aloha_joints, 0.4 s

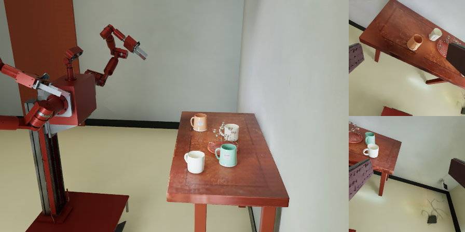R joints 138 32 -44 -108 125 101 20, 230 -482 475, 92 -2 -38, 11 -94 32, 94. L joints -74 31 -4 -109 -110 108 -83, 392 475 477, 77 0 -64, 31 -87 38, 94. Torso joints 579. Base. Head 0 42. Camera 856 -1733 854, -11 93 -34, 99 11 0
[-1.289, 0.540, -0.062, -1.899, -1.925, 1.886, -1.444, 1.00, 2.415, 0.567, -0.770, -1.884, 2.189, 1.755, 0.345, 1.00, 0.579, 0.000, 0.000, 0.000, 0.000, 0.733]

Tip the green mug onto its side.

[-1.288, 0.540, -0.062, -1.899, -1.925, 1.886, -1.444, 1.00, 2.415, 0.567, -0.770, -1.884, 2.189, 1.755, 0.345, 1.00, 0.579, 0.020, 0.002, 0.000, 0.000, 0.730]
